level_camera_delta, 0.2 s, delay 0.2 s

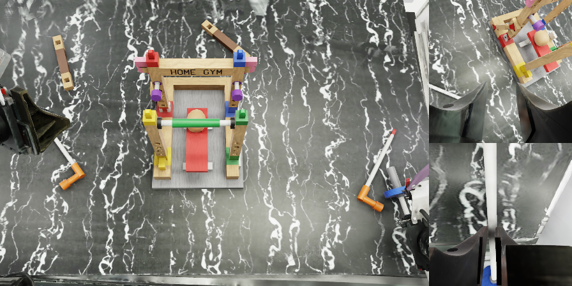R 422 768 58, 19 93 32, 95 -26 18, 10. L -248 558 245, 54 48 69, 84 -32 -43, 33. Camera 803, 2 94 34, 100 -2 0

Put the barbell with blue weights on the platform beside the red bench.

R499460501500500501490 L500500500500500500501
